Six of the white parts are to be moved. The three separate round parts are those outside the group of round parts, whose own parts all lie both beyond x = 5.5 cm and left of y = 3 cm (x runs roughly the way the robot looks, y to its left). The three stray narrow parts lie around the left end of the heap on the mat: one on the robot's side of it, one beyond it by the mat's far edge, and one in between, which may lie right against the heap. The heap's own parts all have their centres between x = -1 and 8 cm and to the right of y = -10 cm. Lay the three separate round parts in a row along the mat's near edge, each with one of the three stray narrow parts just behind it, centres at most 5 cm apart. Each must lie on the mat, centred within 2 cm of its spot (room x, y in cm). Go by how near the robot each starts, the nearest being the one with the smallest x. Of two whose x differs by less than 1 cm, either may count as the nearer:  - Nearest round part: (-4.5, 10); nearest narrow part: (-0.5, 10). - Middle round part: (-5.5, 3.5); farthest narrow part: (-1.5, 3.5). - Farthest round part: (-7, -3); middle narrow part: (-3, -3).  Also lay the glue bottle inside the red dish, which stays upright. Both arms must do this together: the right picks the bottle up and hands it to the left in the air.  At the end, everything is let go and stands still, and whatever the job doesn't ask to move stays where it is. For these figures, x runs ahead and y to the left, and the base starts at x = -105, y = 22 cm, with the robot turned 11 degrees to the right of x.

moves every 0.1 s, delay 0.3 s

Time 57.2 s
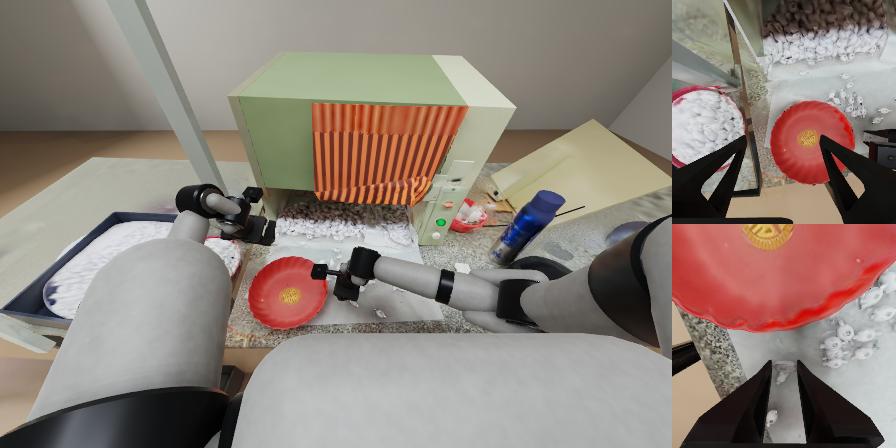C546 R505663334480598504520500598030e577582288 L446620358508590542598500482089e432589266

R492509498
R492507499501498501500
R493507499
R495505499
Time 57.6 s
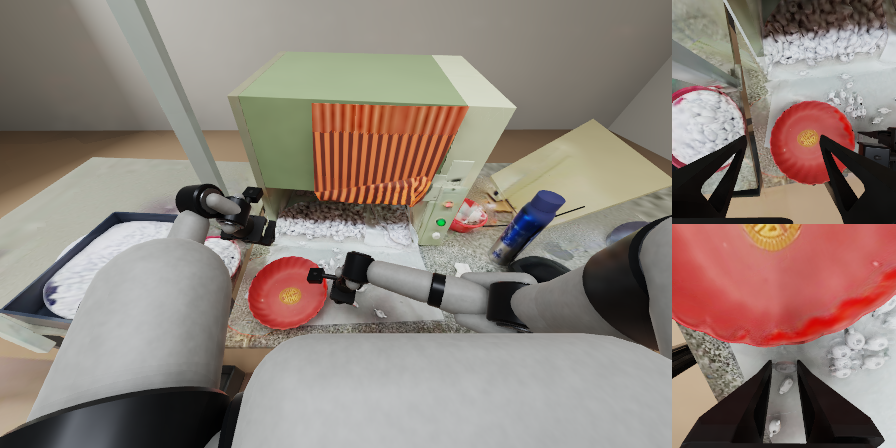C546 R503667333481598504520500598030e573584288 L446620358508590542598500482089e432589266

R494505499
R495506499
R496505499500500501514
R497502500500500501511
